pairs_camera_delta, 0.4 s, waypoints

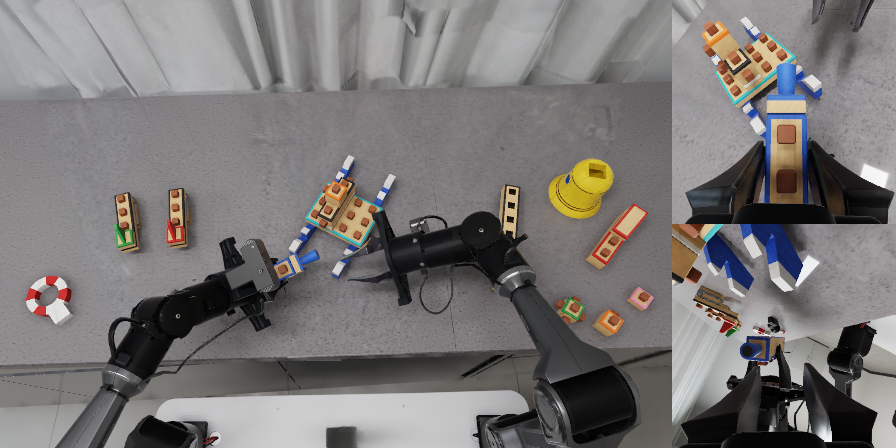R 26 75 799, -86 27 44, 29 96 -1, 34. L -105 86 824, 56 -15 81, 41 90 -12, 31. Camera 888, -2 -42 -91

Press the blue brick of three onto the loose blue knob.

R: position x=+2 y=-1 z=+0 rotation rx=+0.1 ry=+0.4 rz=-0.1 grip=+1 | L: position x=-23 y=-29 z=+19 rotation rx=-10.2 ry=-6.9 rz=-14.6 grip=-31
